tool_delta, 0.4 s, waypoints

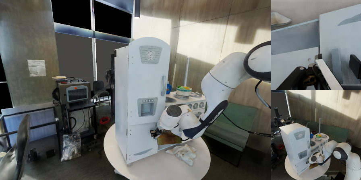R 174 508 691, -7 83 55, -99 0 -13, 49. Camera 747, 1 24 97, 100 -3 0

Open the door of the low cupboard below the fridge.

R499500500500501500455
